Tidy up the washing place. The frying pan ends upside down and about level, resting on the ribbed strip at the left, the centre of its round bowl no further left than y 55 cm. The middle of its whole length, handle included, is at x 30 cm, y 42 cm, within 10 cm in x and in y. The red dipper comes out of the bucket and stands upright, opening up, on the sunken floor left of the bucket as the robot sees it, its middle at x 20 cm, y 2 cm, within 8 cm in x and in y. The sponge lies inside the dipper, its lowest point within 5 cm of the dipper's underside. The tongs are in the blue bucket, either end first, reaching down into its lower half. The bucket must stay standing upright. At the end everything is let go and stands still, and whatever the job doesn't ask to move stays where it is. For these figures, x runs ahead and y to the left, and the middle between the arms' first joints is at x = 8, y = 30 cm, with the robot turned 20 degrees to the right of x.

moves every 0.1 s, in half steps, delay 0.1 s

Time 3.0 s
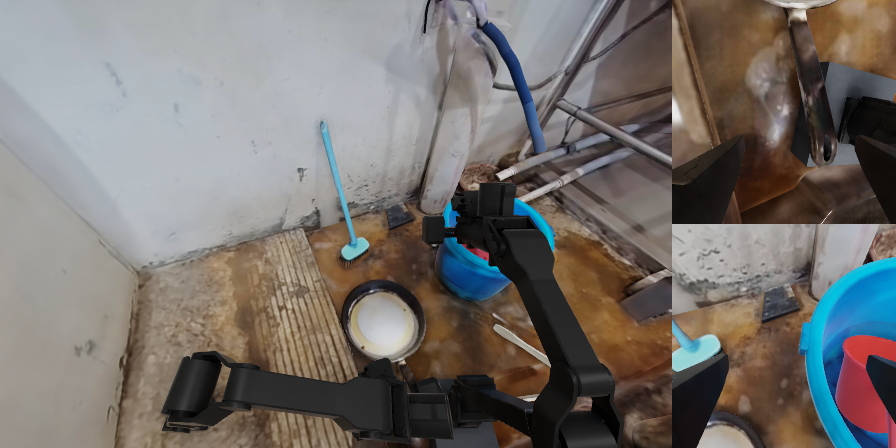C549 R570634369496565576600501505087 L536679276538591518589459519062

L503500495
hold
hold
L507506503499498496500
L511516506499496496500
L527538511500492492500
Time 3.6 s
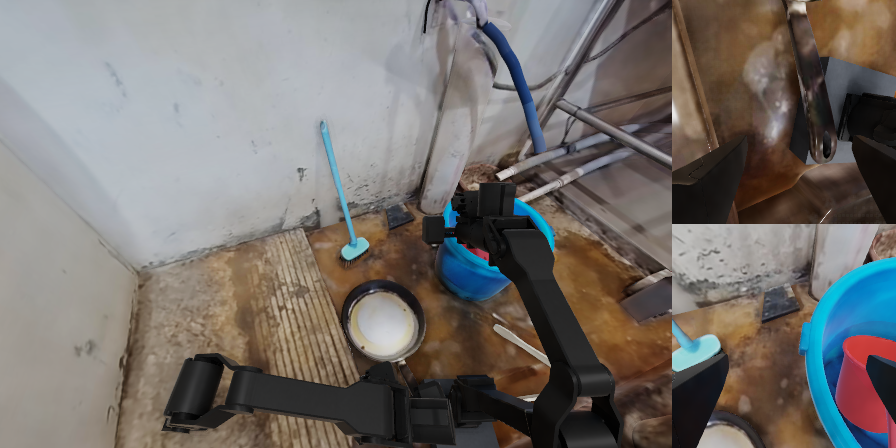C549 R570634369496565576600501505087 L537680276539590518588458520065

L536554517502490489500
L540564518502490491505
L539562519502492491505
L532558516502498498500
L524556516503500504500
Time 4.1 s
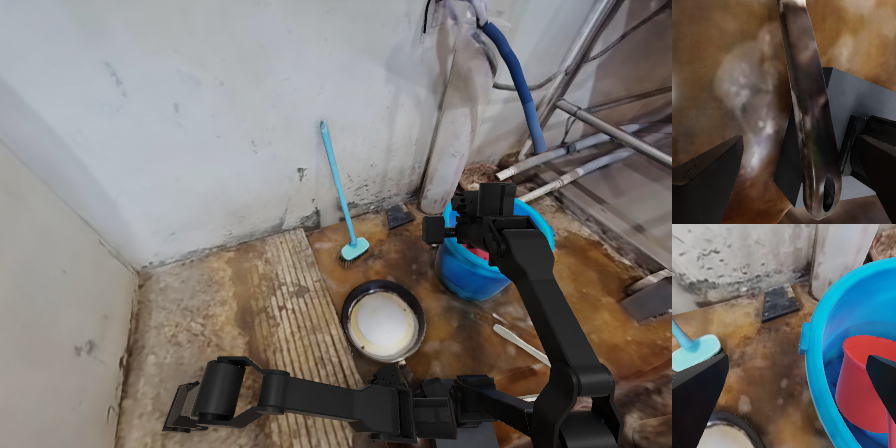C549 R570634369496565576600501505087 L546695281544587522584451525070

L504536507505506515493
L486520503509508525493
L476508501512510528493
L472510502512510530500
L471510500512510528491
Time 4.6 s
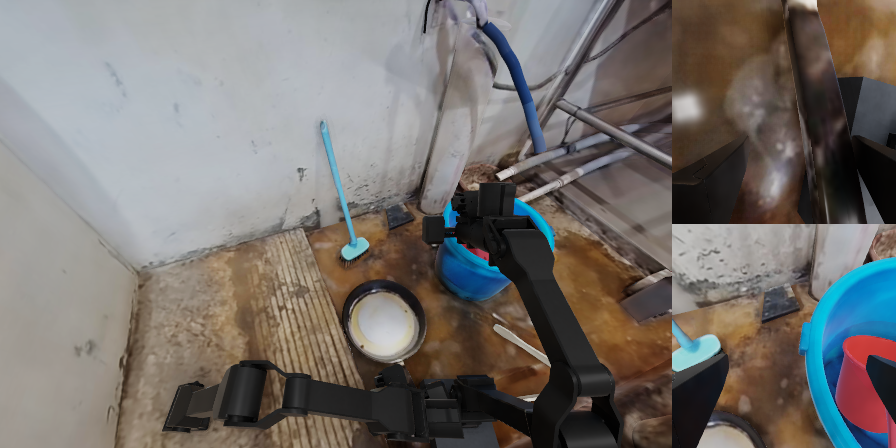C549 R570634369496565576600501505087 L543700282529592526593467516053

L471510500510510529500
L476508501510510529491
L476508501510510529500
L478506500509508523493
L484504501508506517500
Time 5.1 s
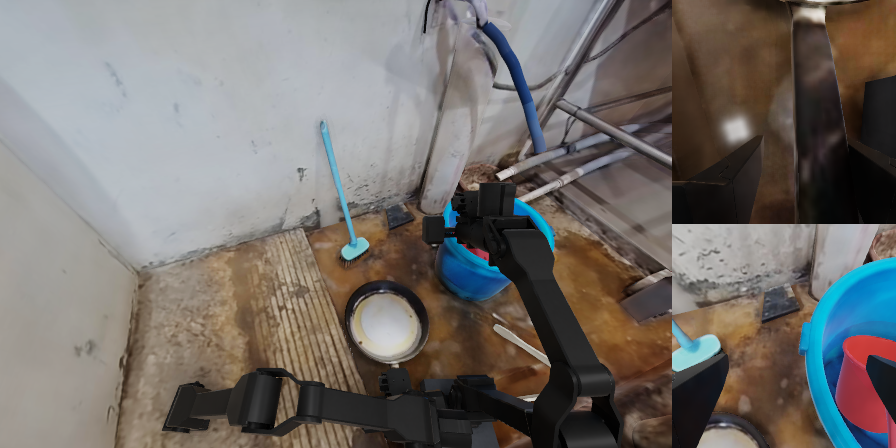C549 R570634369496565576600501505087 L536703282508594533599489506048

L492502500504504507460
L496502501500502502460
L498502500500500500470
L500500500500500500477
L502500500500500500477
